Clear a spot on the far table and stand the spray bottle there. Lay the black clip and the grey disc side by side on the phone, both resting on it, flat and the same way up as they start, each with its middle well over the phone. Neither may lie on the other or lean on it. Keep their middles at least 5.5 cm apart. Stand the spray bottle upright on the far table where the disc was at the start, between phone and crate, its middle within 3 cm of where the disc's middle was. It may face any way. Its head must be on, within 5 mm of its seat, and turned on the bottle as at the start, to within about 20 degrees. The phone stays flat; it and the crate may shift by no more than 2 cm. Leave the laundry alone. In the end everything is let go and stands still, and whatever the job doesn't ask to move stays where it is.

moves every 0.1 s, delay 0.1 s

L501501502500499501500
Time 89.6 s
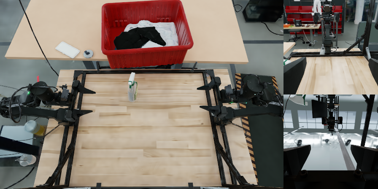C565 R560662327400506499501502400080 L447665323600508496496502400080

L505502508499496502500
L509504517498492504500
L512507526497487507500
L514509535496483509500
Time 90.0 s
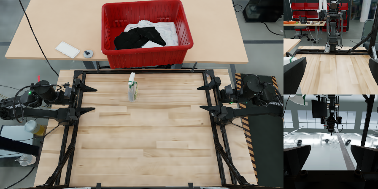C565 R560662327400506499501502400080 L450667328599512503503501400080

L515512544495480511500
L514515554494477512500
L510518562492474513500
L503521570491471513500
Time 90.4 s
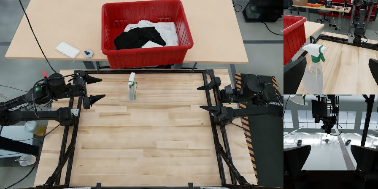C565 R560662327400506499501502400080 L455672347591528530532496405080

L495524576490469513500
L485527579488468512500
L475530581487467511500
L464532580486467511500
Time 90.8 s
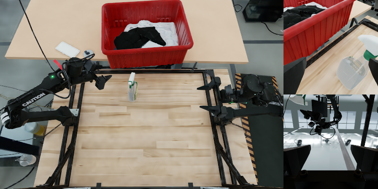C565 R560662327400506499501502400080 L452683377564551558570492429080

L454534577486467510500
L445536571485467509500
L438537563485467507500
L433537554486469506500
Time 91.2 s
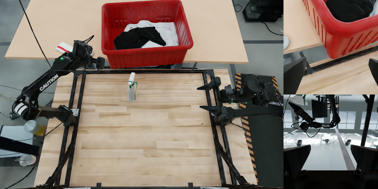C565 R560662327400506499501502400080 L432697407526570566595493470080

L432535544487471505500
L433533534488474504500
L438531525489476503500
L444527517490480502500
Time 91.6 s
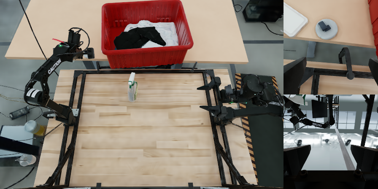C565 R560662327400506499501502400080 L405712423497583556599497510080

L454521511492484501500
L467515507495488501500
L481509504497493501500
L492504501499497500500
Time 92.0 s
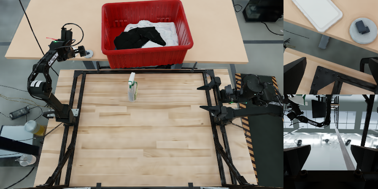C565 R560662327400506499501502400080 L389720426485588546595501530080

L498500500
hold
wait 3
L503503506
L511511520
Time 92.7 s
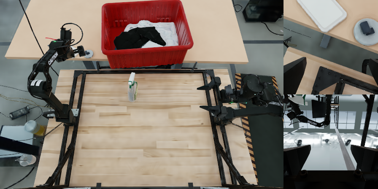C565 R560662327400506499501502400080 L388720427484588545595501532080

L521522536
L528533545
L532538544
L530536536
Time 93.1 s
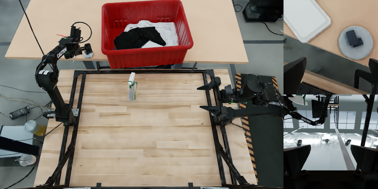C565 R560662327400506499501502400080 L396731441484588545595501532080

L520526523500499500500
L508511510
L501502503
hold
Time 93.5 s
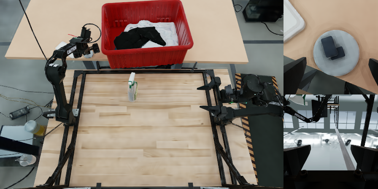C565 R560662327400506499501502400080 L403740449483588544595501533080

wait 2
L498504503
L498508505
L498510506
L498511506
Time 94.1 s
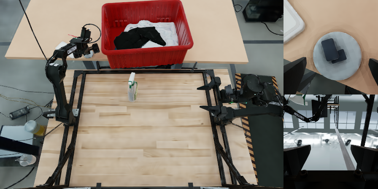C565 R560662327400506499501502400080 L402742450483588544594501533080

L499507504
L499505504
L499506504
L499506503
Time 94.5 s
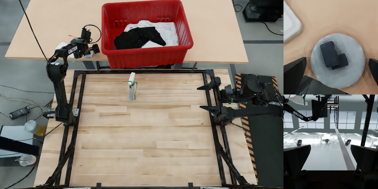C565 R560662327400506499501502400080 L402745451483588544594501533080

L499505502
L499502501500500500460
L500501501500500500460
L500500500500500500460
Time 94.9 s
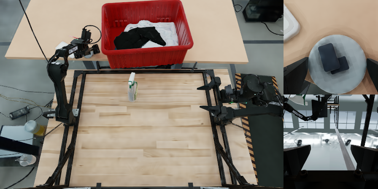C565 R560662327400506499501502400080 L401746452483588545594501533073

L500500500500500500460
L500500500500500500460
L500495500
L500491500
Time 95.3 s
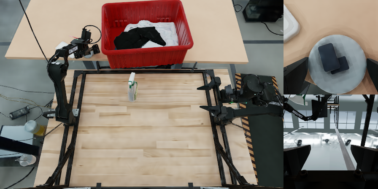C565 R560662327400506499501502400080 L401746452483588544594501533073

L494483501
L488478503
L490485502
L497495500
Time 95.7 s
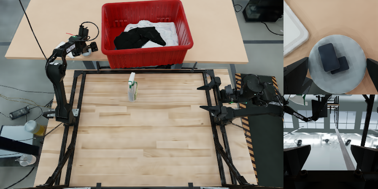C565 R560662327400506499501502400080 L398740453483588544594501533073

hold
hold
hold
hold
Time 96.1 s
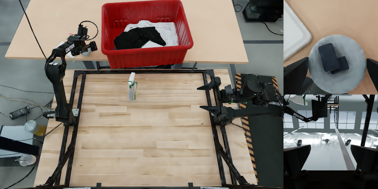C565 R560662327400506499501502400080 L398739453483588545595501533073

L494501502499501500490
L479502505499504500490
L460501509499508500490
L447501510499511500490
L445500508500512500490
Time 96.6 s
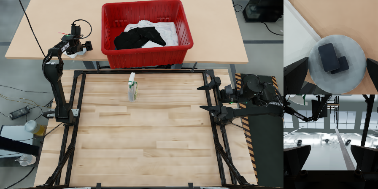C565 R560662327400506499501502400080 L388740455487589544597501526073

L452500506501510500490
L468499503502507500490
L487499501501503500490
hold
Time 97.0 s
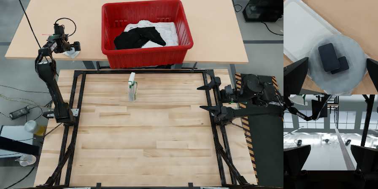C565 R560662327400506499501502400080 L371740456493588546599500514073

hold
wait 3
L499503500
L497506501
L497508500
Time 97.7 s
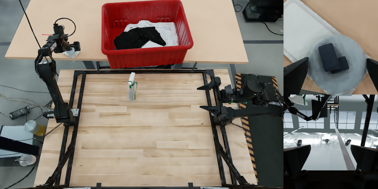C565 R560662327400506499501502400080 L371740457493588547599500514073

L498509500
L499507500
L499505500
L500503499500500500514
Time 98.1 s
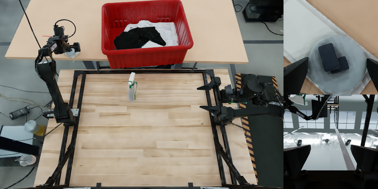C565 R560662327400506499501502400080 L370743457493588547599500514073

L500501499500500500508
L500501500500500500507
hold
hold
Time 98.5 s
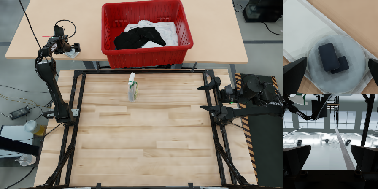C565 R560662327400506499501502400080 L370743457493588547599500514079

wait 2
L500497500500497500500
L500493500500494500500
L499492500500489500500
L499491500500486500500
